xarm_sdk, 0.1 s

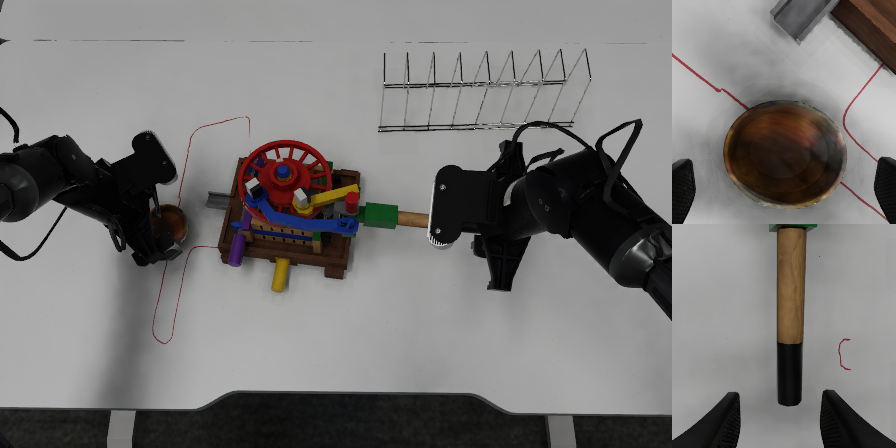R 315 -174 153, 28 14 -95, 96 -11 27, 43. L 359 253 44, 14 -24 -96, -83 -56 2, 97. Camera -7 -10 853, 42 1 -91, 2 -100 -1
right.set_servo_cartesian([315.2, -173.9, 153.4, 164.1, -9.2, 86.2])
right.set_gripper_position(363)
left.set_servo_cartesian([358.8, 252.7, 44.0, 178.9, -16.3, -55.7])
left.set_gripper_position(812)

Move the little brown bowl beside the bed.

right.set_servo_cartesian([315.2, -174.0, 153.5, 164.1, -9.3, 86.2])
right.set_gripper_position(373)
left.set_servo_cartesian([360.7, 248.4, 35.3, 179.6, -16.5, -56.4])
left.set_gripper_position(815)
